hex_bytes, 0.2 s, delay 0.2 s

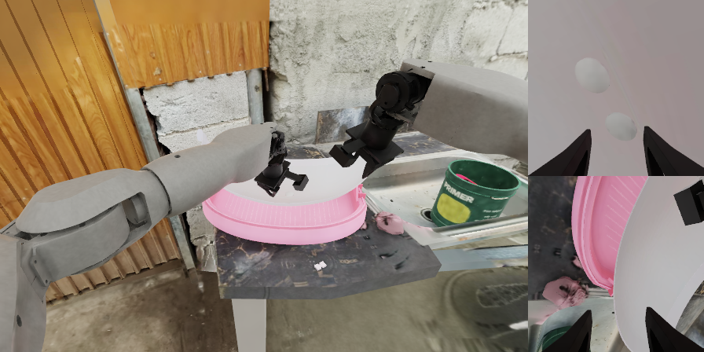R 216 307 523, -9 94 34, -51 -33 79, 42. L 26 468 674, 8 94 34, -50 33 -80, 41. Base. Camera 508, -1 53 85, 100 1 0

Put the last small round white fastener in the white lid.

8008008008008008008967CB7605EB80680A802877800800800
